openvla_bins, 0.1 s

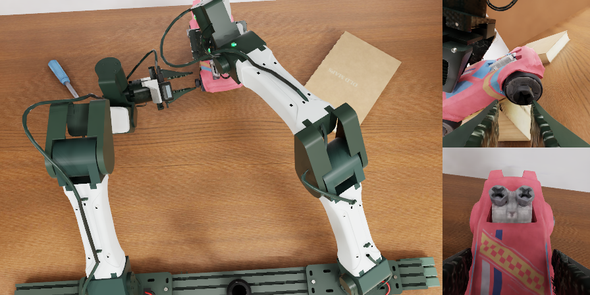R -11 -264 876, -12 -44 89, 98 -18 4, 81. L -76 -160 893, 97 -22 9, 19 96 22, 34. Camera 886, -1 -33 -94

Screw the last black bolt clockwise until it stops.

128 128 128 128 129 128 194 128 128 128 89 137 125 94
